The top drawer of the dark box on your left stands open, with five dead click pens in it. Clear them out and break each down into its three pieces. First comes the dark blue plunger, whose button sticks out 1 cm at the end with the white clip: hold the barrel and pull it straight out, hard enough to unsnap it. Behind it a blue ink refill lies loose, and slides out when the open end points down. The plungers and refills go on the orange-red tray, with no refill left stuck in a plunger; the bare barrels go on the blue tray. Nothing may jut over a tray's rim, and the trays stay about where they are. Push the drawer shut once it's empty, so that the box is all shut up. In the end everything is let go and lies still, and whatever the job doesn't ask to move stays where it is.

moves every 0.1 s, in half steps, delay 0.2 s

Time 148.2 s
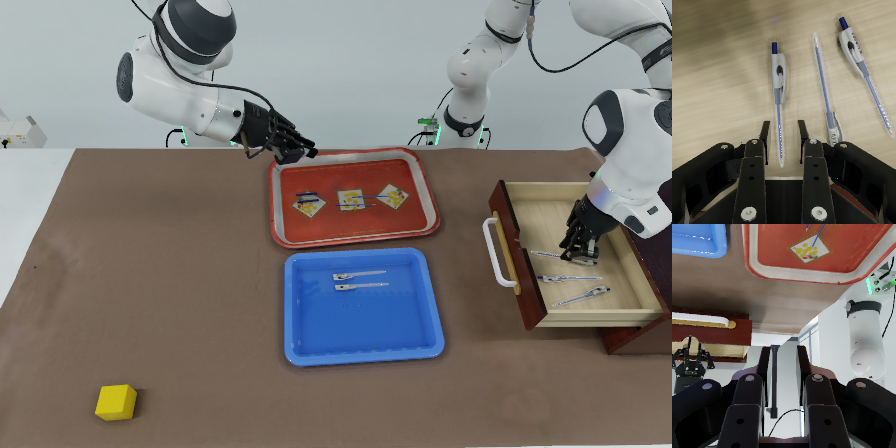C554 R492645399576562521474500596020e407579497 L622681361500600501473501404027e618587478

L498500512498492500500
L498500512498492500500
L498500512498492500500
L498498512500492500500
L498496512
L500492512
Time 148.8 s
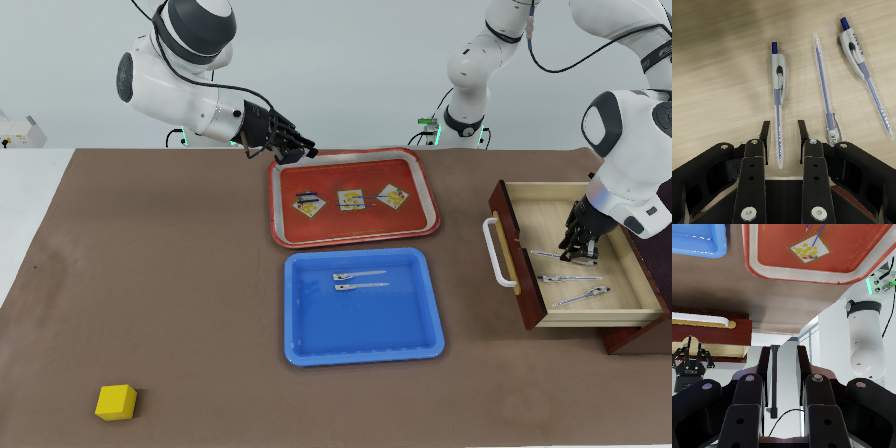C554 R492645399576562521474500596020e407579497 L622682361500600501475501403027e618587478

L500492510
L500492510
L498492510
L498500508
L498508508
L498516506
L500520506
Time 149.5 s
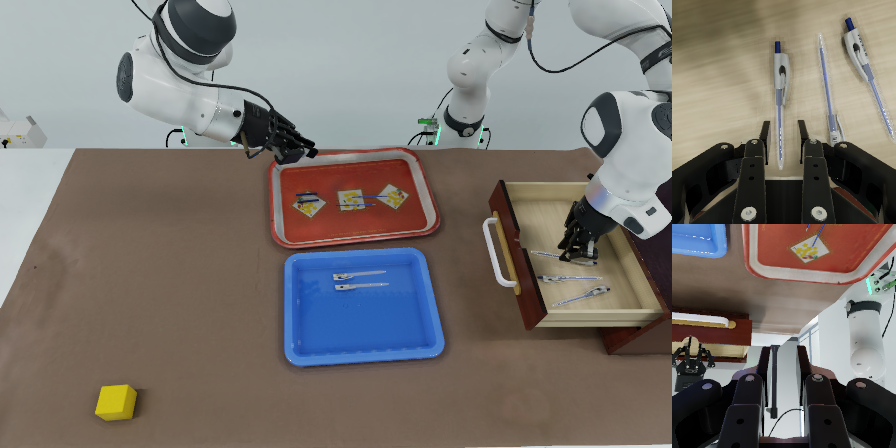C554 R492645399576562521474500596020e407579497 L622683361500600501476501403027e618587478

L500520504
L500514502
L500514500
L500514498
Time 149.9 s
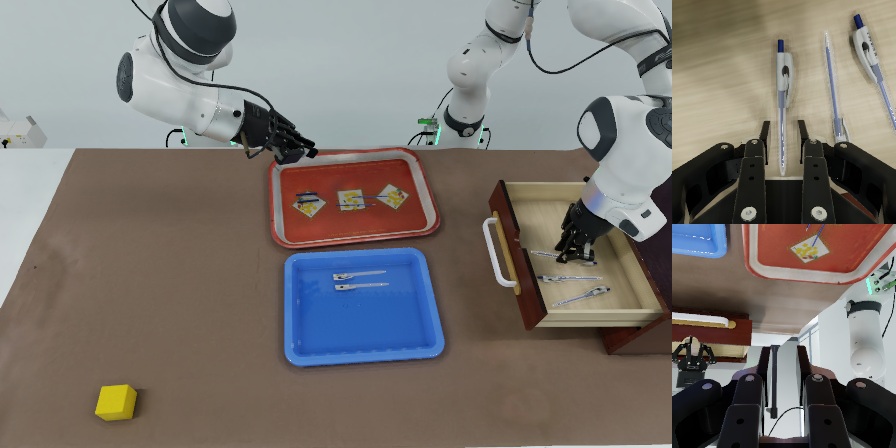C554 R492645399576562521474500596020e407579497 L622685362500600501477501403027e618587478

L500518498
L500518498
L500514496
L500510496
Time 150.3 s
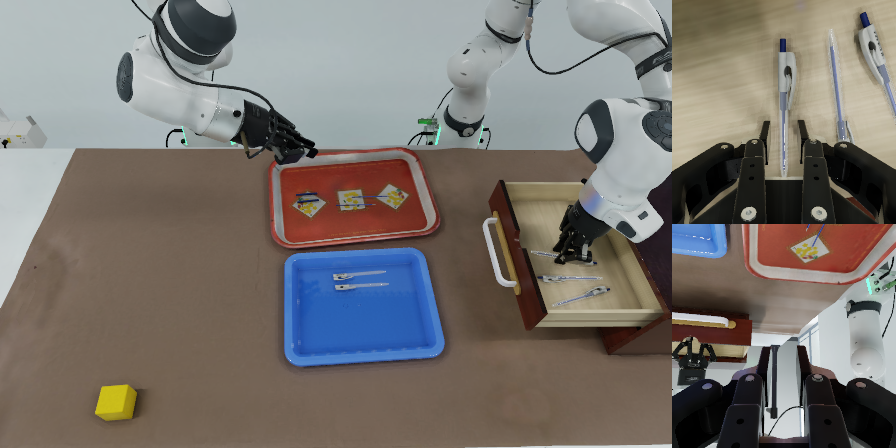C554 R492645399576562521474500596020e407579497 L622687362500600501477501403027e618587478

L500510496
L500510496
L500510496
L500510496
L500510496
L500510496
L500510496
L500510496
L500510496
L500510496
L500510496
L500510496500502500473
L500510496500502500473
L500510496500502500473
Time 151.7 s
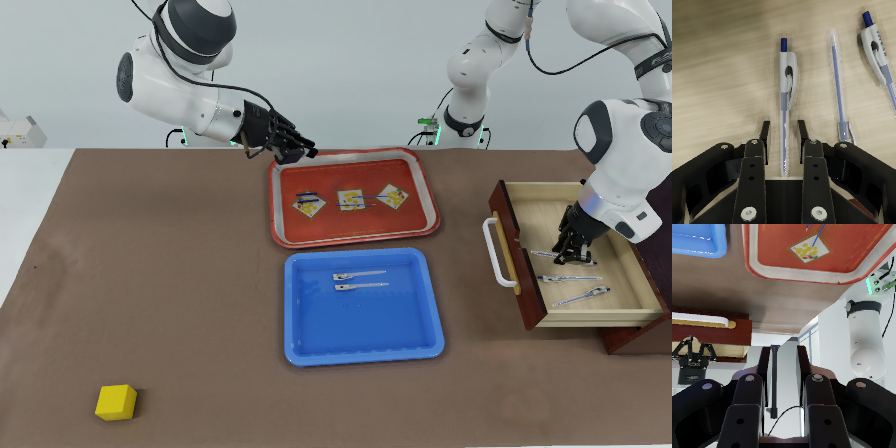C554 R492645399576562521474500596020e407579497 L622687363500600501477500403027e618587478

L502504500500502500488
L502504500500502500491
L502504500500502500491
L502504500500502500491
